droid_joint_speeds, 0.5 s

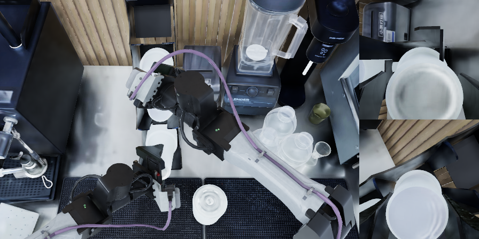R joints 46 106 99 -2 0 -40, 421 95 341, 68 72 -15, 62 -45 64, 56. L joints -44 60 31 6 6 61, 259 72 171, 58 -72 -40, -62 -6 -78, 83. Camera -3 4 948, 45 3 -89, 3 -100 -2

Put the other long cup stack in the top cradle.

[0.00, 0.00, 0.00, 0.00, 0.00, -0.01, 0.21, 0.01, 0.01, 0.00, 0.00, 0.02, 0.00, 0.51]
